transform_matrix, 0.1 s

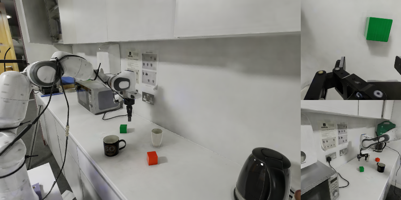R 649 48 117, -2 0 -100, 53 85 -1, 85. Camera 87 -786 577, 64 70 -30, 74 -67 3
matrix: -0.846 0.532 -0.020 0.649 0.532 0.847 0.005 0.048 0.020 -0.007 -1.000 0.117; gripper: 0.085

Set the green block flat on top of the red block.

matrix: -0.807 0.590 0.000 0.634 0.590 0.807 0.000 0.071 0.000 0.000 -1.000 0.113
